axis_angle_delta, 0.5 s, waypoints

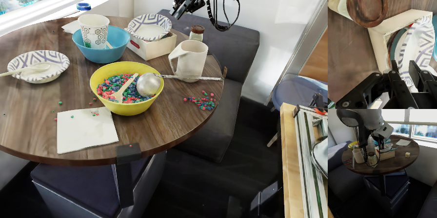R 585 -215 125, 44 31 -84, 57 63 53, 21. Camera 362 524 382, 21 -71 -67, -92 -37 10

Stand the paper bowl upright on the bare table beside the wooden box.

position: 1.0 -0.4 -0.5; rotation: -0.08 -0.86 0.51 1.2; gripper: 2.2
